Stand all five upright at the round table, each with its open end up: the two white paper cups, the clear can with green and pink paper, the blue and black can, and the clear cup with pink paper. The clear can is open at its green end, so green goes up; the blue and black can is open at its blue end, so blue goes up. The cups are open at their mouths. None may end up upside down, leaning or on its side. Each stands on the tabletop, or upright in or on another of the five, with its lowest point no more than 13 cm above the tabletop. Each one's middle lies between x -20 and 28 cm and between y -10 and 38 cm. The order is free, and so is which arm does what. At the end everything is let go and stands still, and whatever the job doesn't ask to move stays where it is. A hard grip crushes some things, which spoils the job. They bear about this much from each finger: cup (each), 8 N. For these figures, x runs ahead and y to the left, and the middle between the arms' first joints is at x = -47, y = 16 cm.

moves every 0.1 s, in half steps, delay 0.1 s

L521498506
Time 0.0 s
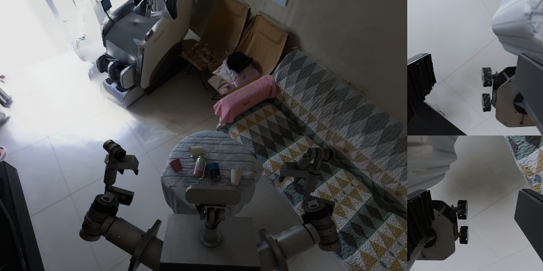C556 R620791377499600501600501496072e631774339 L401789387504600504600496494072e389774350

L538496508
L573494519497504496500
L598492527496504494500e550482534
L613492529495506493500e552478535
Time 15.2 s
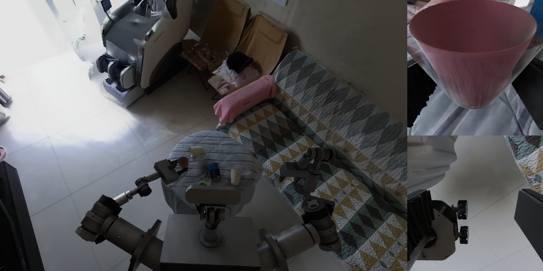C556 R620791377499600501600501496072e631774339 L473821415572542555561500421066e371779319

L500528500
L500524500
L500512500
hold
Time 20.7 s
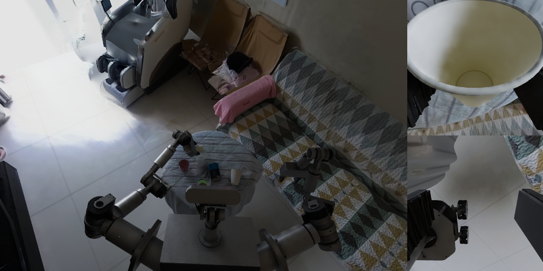C556 R620791377499600501600501496072e631774339 L492820443534591524471486595064e435759362

L498472513556578521500e446538482
L496484513560578528500
L496492512560576532500
L498494513560574537500
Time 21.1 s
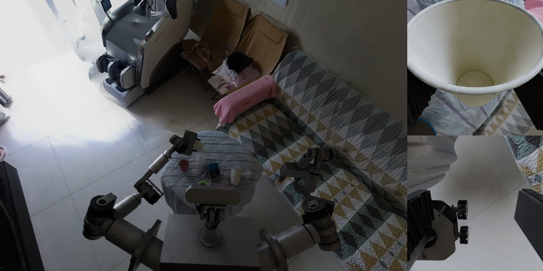C556 R620791377499600501600501496072e631774339 L493812447539582542537444575064e425767358

L497496514562570542500
L497498514563568545500
L496500513563566549500
L496500513565562553500
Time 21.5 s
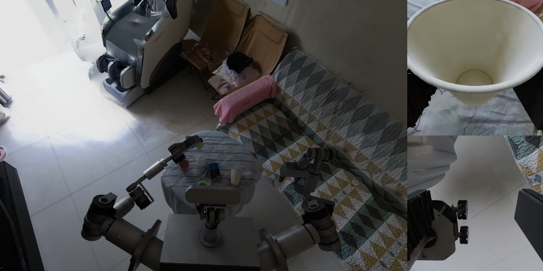C556 R620791377499600501600501496072e631774339 L493810450541570558581442512064e415771355

L497502514564556556500
L496504513563552558500
L496502513547538546500
L495504511530524533500
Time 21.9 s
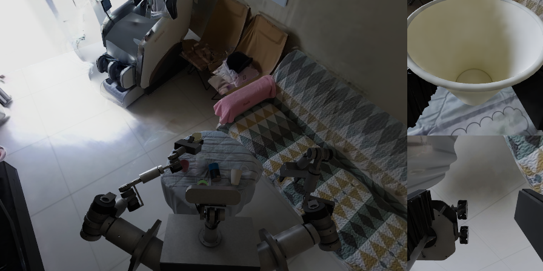C556 R620791377499600501600501496072e631774339 L494809453542556571590485458063e406771355

L498500508515512514500
hold
hold
hold
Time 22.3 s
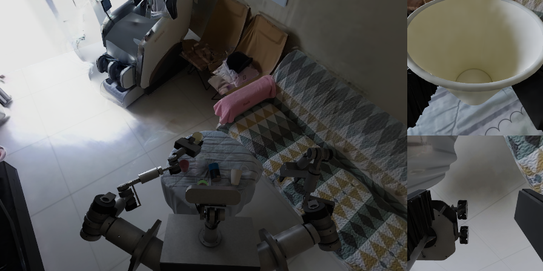C556 R620791377499600501600501496072e631774339 L494809454543553573587499450063e405771355

hold
L500522500
L500542500
L496550500
L498546499
L498538499
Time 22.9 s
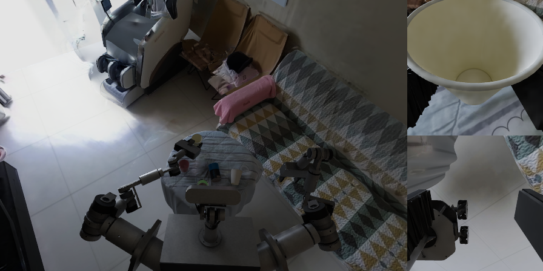C556 R620791377499600501600501496072e631774339 L493817455542553573587500450063e406772353

L500530500
L500514500
hold
hold
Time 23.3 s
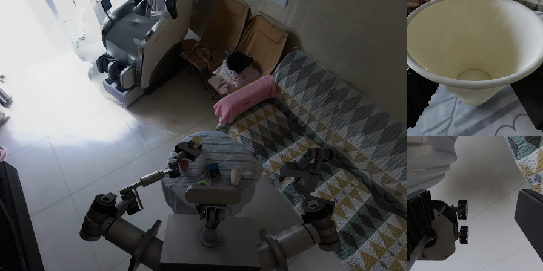C556 R620791377499600501600501496072e631774339 L493822455542553574587500450063e407774352

hold
L500502500500500500509
L500500500500500500509
L493492487
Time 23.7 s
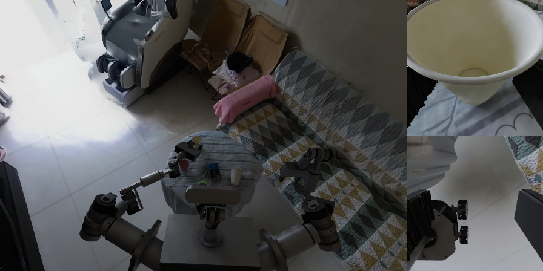C556 R620791377499600501600501496072e631774339 L493822455542553573587500450070e407774352

L487482473
L479460452
L470442440
L487428431480498495500
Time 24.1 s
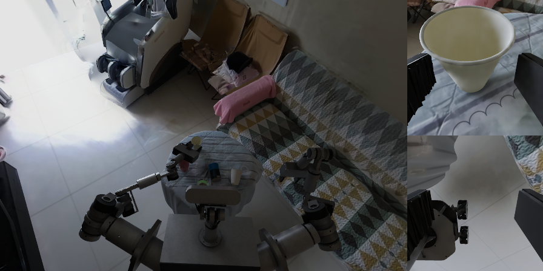C556 R620791377499600501600501496072e631774339 L491817449542553573587499450072e402775350

L507418428461496489500
L537422431445492484500
L551440434433486482500e570466553
L563450437428482484500e598458554
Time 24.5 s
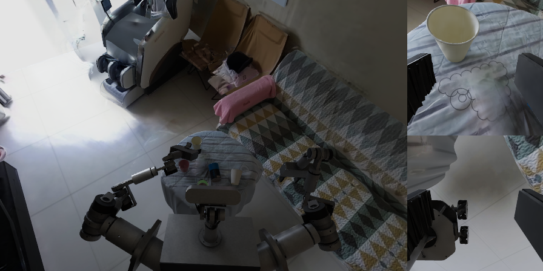C556 R620791377499600501600501496072e631774339 L491803432542572554589478460072e401769356

L566460439425478489500
L564470443426476497500
L563478444426474501500
L555500458437478505500
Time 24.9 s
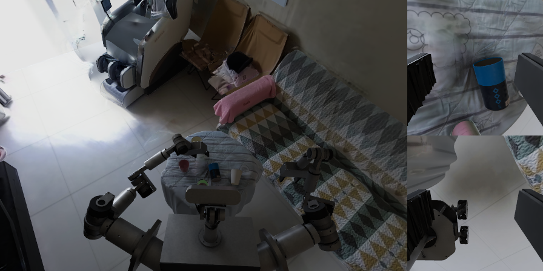C556 R620791377499600501600501496072e631774339 L503797419540591514592460496072e421758366

L547522468449482508500
L532538480472488506500
L525540490493496501500
L511526496
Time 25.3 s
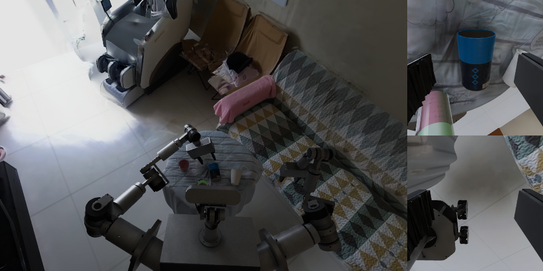C556 R620791377499600501600501496072e631774339 L512802413537593491592465518072e436747370

L503508499
hold
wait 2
L507512499500502500500
L517524497500504500500
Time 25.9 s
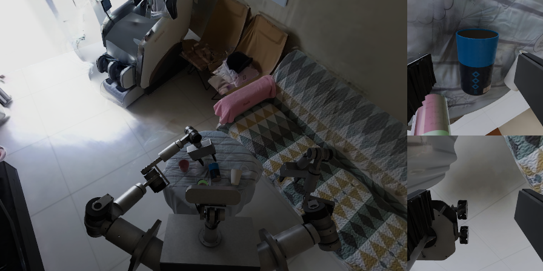C556 R620791377499600501600501496072e631774339 L512806412537593490592466518072e438748369

L526550493500504500500
L531570491500504500500
L526568488
L522556491
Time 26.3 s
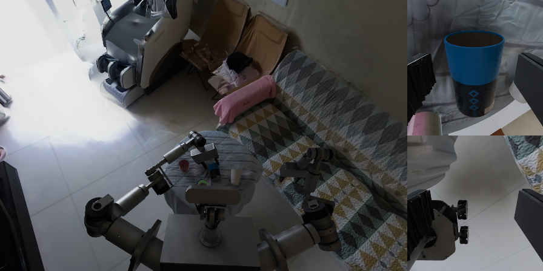C556 R620791377499600501600501496072e631774339 L517815412537592489592465516072e442747367

L517542493
L514530494
L508514497
hold
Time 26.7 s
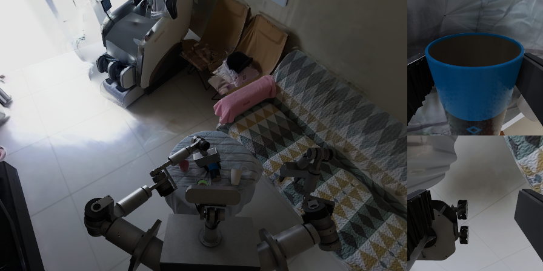C556 R620791377499600501600501496072e631774339 L521825410536593490593466515072e449745364

hold
hold
hold
L500500500500500500485
L500500500500500500485
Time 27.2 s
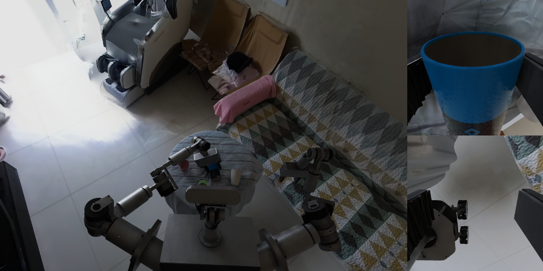C556 R620791377499600501600501496072e631774339 L521825410536593490593466515067e449744364

L500500500500500500494
L500500500500500500495
L500484500500502500495
L500466500501502498505
L501454498512522481500e437544511
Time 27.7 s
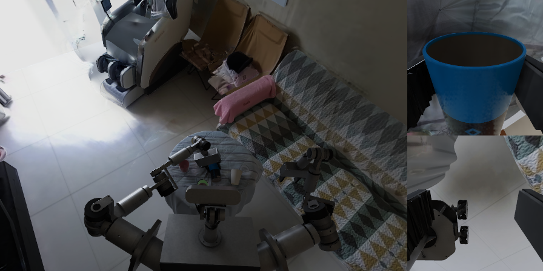C556 R620791377499600501600501496072e631774339 L522823409536592489593465514062e447746364

L500454496521542468500
L494466490534556454500
L499468488546566444500
L495480488553562444500
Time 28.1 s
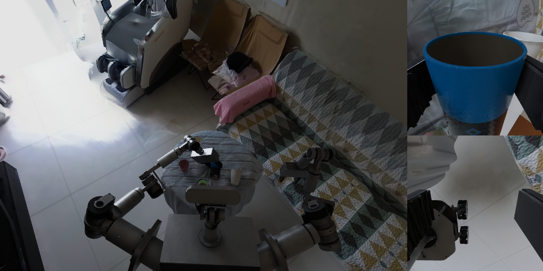C556 R620791377499600501600501496072e631774339 L523813408557581491577442472062e432757364

L497482487557556444500
L496488487559548449500
L496488489558540451500
L498492490559532453500
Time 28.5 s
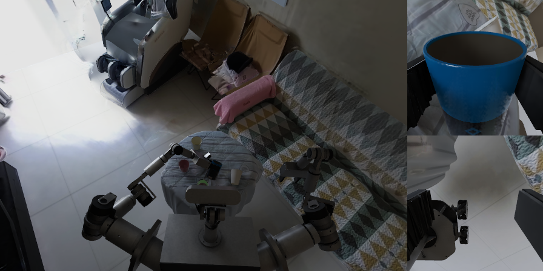C556 R620791377499600501600501496072e631774339 L524808406583556492529446421062e417770356

L498494490558526455500
L499498488555520461500
L500496491553514461500
L500498491539508470500
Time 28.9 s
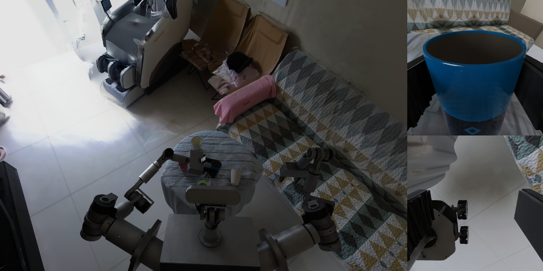C556 R620791377499600501600501496072e631774339 L523806405595530494499484401062e414776349

L501498494525504481500
L502500496513502491500
hold
hold
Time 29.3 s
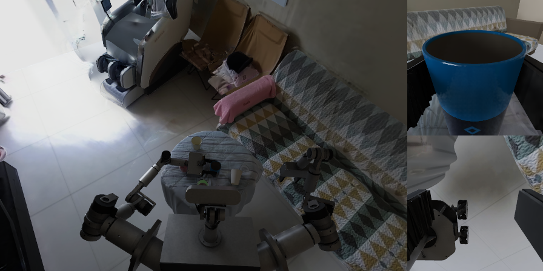C556 R620791377499600501600501496072e631774339 L523806404598520496495501400062e415778346

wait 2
L500512500
L500524500
L500526500
L500522500
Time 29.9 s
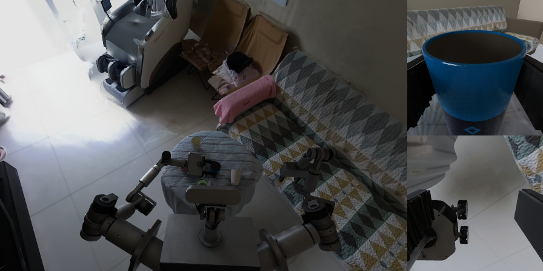C556 R620791377499600501600501496072e631774339 L523810404598519496495501400062e416778346

L500520500
L500518500
L500510500
hold
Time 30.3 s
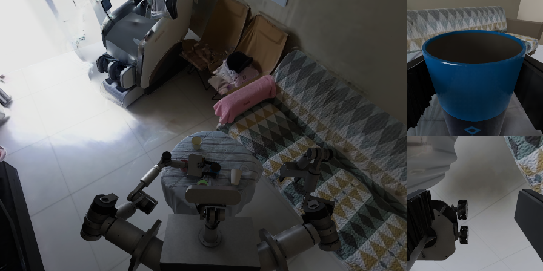C556 R620791377499600501600501496072e631774339 L523812404598518496496500400062e417777347

hold
hold
R479498505 L500502500500500500514
R462494510501500503500 L500502500500500500510
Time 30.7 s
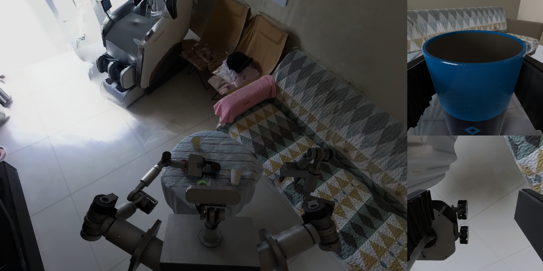C556 R620791377499600501600501496072e630774339 L523813404598518496496500400065e417778347

R428490520503502508500 L479494501
R400490526505504512500 L456484503
R386494531507506517500e434504516 L430456501
R384500531508506520500e437506506 L414428497
